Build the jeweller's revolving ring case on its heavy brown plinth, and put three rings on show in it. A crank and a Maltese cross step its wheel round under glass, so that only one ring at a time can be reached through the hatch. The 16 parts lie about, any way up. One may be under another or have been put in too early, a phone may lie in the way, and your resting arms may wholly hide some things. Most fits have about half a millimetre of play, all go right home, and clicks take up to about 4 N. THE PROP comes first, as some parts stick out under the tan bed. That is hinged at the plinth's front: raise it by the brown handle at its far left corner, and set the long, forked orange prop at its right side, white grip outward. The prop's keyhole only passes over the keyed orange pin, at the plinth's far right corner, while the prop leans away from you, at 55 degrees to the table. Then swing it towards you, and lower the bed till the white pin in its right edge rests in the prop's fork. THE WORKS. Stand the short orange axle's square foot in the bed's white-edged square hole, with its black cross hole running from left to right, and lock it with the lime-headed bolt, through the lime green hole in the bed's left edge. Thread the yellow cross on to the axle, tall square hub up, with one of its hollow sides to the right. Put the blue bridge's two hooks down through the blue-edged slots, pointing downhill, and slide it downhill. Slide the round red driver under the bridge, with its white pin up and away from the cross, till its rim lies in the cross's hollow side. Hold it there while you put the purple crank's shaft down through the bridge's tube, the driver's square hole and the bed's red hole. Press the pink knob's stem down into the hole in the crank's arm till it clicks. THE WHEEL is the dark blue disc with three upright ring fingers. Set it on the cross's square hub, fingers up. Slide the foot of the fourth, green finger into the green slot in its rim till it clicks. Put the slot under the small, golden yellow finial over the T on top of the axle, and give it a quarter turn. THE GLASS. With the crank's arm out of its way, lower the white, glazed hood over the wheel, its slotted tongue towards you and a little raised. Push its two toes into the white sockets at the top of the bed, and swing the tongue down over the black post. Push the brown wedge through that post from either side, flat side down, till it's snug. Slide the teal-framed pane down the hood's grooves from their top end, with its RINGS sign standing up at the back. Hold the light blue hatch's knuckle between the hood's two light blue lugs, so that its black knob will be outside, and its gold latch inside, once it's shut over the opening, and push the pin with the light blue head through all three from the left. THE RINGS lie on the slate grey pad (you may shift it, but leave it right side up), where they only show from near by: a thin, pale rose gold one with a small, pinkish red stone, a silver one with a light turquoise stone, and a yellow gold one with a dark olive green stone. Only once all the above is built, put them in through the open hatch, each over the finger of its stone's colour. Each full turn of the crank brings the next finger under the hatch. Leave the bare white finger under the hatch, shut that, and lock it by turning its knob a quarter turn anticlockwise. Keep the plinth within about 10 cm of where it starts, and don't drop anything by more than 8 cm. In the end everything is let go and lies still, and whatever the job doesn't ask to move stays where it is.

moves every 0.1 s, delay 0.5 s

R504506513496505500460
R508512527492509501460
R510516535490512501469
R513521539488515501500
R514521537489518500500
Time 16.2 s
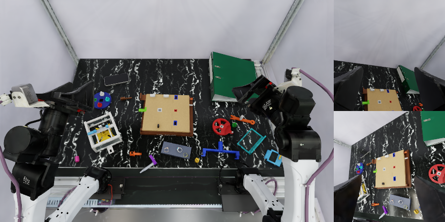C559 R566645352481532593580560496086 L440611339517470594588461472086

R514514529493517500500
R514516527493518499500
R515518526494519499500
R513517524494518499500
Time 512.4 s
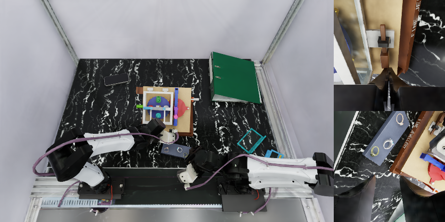C559 R527718325442573537455434560040 L479729358521578559495562421001

R513491517496516503500 L504496503501501497500
R519488522494522504500 L499498502501501499500
R523485526493527506500 L495499500500500500500
R524486524493527507500 L492496495
R526489522493528507500 L490492490
R528492520493528507500 L487485481
R529492519493528507500 L481482474
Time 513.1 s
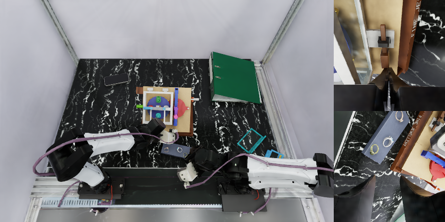C559 R528717327444573539459434563040 L479729358521578559495562421001

R530492518494528507500 L476484472493496502500
R530492516495528508500 L471488475488490502500
R530493515495528508500 L471491482483485501500
R531494514496529508500 L476489488480482499500
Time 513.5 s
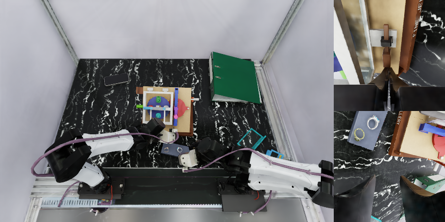C559 R536714335452572549484437576040 L480726358525576560497563422001

R531495513496529509500 L477488492479480497500
R531495512496529509500 L477491493477480496500
R531496511497529509500 L477497492476480496535
R531496510497529509500 L478500492475480496535
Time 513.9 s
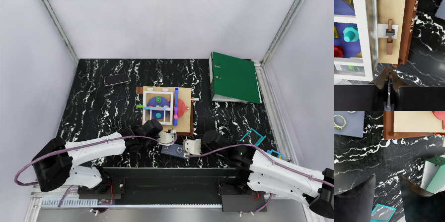C559 R543713339460573556505441581040 L480719352528576558500561421001

R530496508498529509500 L480499492475481496526
R531496508498529509500 L482497493475481495500
R531496507499529510500 L482497494476481494500
R531497506499529510500 L482497494476480493500
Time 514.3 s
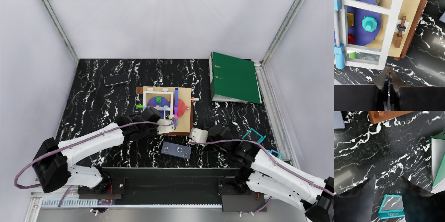C559 R551713343470572562531446578040 L479710354527581552520548415005

R530498505500529510500 L482497494476481493500
R530500503500529509500 L484496495476481492500
R530501502500529509500 L484496496476481491500
R531503501500529509500 L485496496476481491500
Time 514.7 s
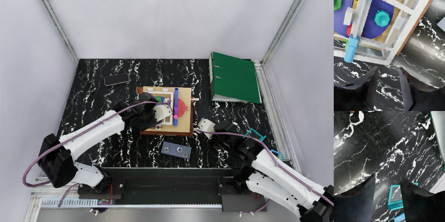C559 R560713345481573566555452568040 L478705358528586542539530413036

R532504499500529509500 L484496497476481490500
R532506498500529509500 L485495497477481490500
R531508497500529509500 L485495498477481489500
R531511495500529508500 L485494498477481488500
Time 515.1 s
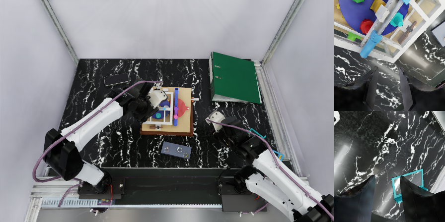C559 R567713347492572569575458551040 L476701363531589534557511419036

R531512494501528508500 L485495499477481487500
R530511494502528508500 L484495499477481486500
R530511495503529508500 L484495499477482486500
R529510496504529508500 L484495500478482485500
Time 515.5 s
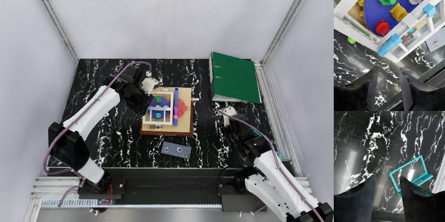C559 R576713348504570571590466528040 L474697368537589527572491431036

R529509496505529508500 L484495500478482484500
R530509496505529508500 L484496500478482484500
R530509496506529508500 L484497500479482483500
R529510497507529508500 L484498500479483483500
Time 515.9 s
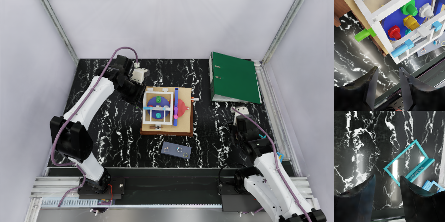C559 R585716346518571568597475500040 L469693376545586522582470451036

R529512496507528507500 L486500497481484484500
R528512495508528507500 L488500495482486485500
R521508497506521505500 L493500491486491489500
R519508498506518504500 L497500488489495492500
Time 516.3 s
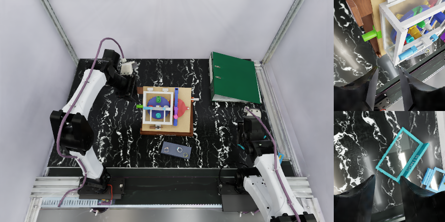C559 R592719344529572564596482477040 L465691381553582521583455468036

R517507499506516503500 L499502487491498495500
R518509497505516503500 L499503487491499496500
R515509497504514503500 L498503487492499497500
R513507498504512502500 L497504487492499498500
